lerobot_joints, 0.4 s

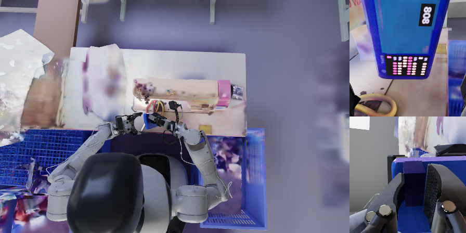R joints -87 -58 80 -126 14 21 47, 359 -39 242, 40 89 -20, 12 -27 -96, 19. L joints 75 -59 -49 -85 84 -39 45, 334 11 154, 21 -95 25, -97 -23 -6, 100. Camera 221 -167 1245, 14 1 -99, 4 -100 0
{"right_j1.pos": -86.6, "right_j2.pos": -57.7, "right_j3.pos": 80.1, "right_j4.pos": -126.1, "right_j5.pos": 13.5, "right_j6.pos": 21.3, "right_j7.pos": 46.9, "right_grip.pos": 16, "left_j1.pos": 75.2, "left_j2.pos": -58.9, "left_j3.pos": -49.5, "left_j4.pos": -85.3, "left_j5.pos": 83.8, "left_j6.pos": -38.6, "left_j7.pos": 45.4, "left_grip.pos": 83}

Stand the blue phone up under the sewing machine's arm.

{"right_j1.pos": -86.6, "right_j2.pos": -57.7, "right_j3.pos": 80.1, "right_j4.pos": -126.1, "right_j5.pos": 13.5, "right_j6.pos": 21.3, "right_j7.pos": 46.9, "right_grip.pos": 0, "left_j1.pos": 72.1, "left_j2.pos": -63.4, "left_j3.pos": -47.9, "left_j4.pos": -82.1, "left_j5.pos": 86.1, "left_j6.pos": -37.6, "left_j7.pos": 46.5, "left_grip.pos": 83}
